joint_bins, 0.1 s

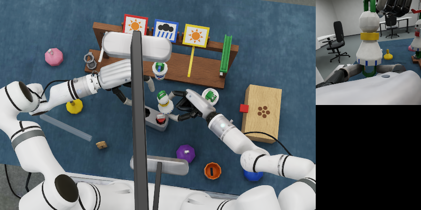R joints 28 -88 22 -105 -72 31 15, 302 1 168, -27 96 -11, 95 25 -18, 25, tips -1 95 124, -16 117 151, -14 79 81, -30 80 71, -46 83 61. L joints -57 -80 19 -70 102 93 -44, 313 74 258, -51 -78 -36, 64 -62 46, 49, tips 2 84 132, 20 129 149, 18 80 81, 34 81 71, 54 79 71. Camera -4 -1 1354, 26 3 -97, 11 -99 0

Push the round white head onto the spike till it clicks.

120 119 127 136 116 138 134 0 128 128 128 128 128 128 128 128 128 128 128 128 128 128 128 135 138 131 111 126 127 146 162 128 128 128 128 128 128 128 128 128 128 128 128 128 128 128
